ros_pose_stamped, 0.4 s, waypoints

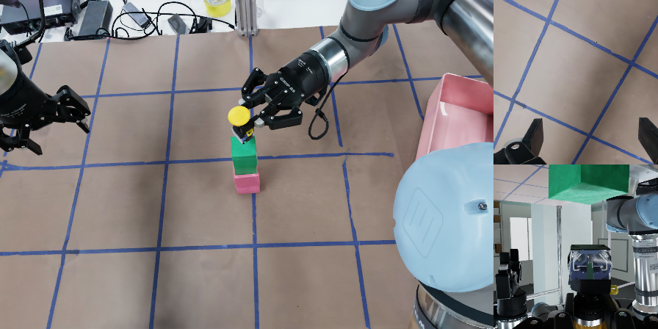R 478 9 314, -58 82 -5, -82 -58 -1, 30. L 467 344 291, 0 0 -100, 47 -88 0, 87. Camera 175 -21 794, 41 4 -91, -2 -100 -5
right_pose: {position: {x: 0.4778, y: 0.0089, z: 0.3142}, orientation: {x: -0.644, y: 0.329, z: 0.612, w: 0.321}}
right_gripper: {position: 0.0299}
left_pose: {position: {x: 0.4666, y: 0.3439, z: 0.2905}, orientation: {x: -0.971, y: -0.241, z: 0.000, w: 0.001}}
left_gripper: {position: 0.0869}

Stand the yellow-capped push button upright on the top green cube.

right_pose: {position: {x: 0.4779, y: 0.0109, z: 0.3084}, orientation: {x: -0.641, y: 0.332, z: 0.614, w: 0.319}}
right_gripper: {position: 0.0003}
left_pose: {position: {x: 0.4667, y: 0.3440, z: 0.2903}, orientation: {x: -0.971, y: -0.241, z: 0.000, w: 0.001}}
left_gripper: {position: 0.0875}
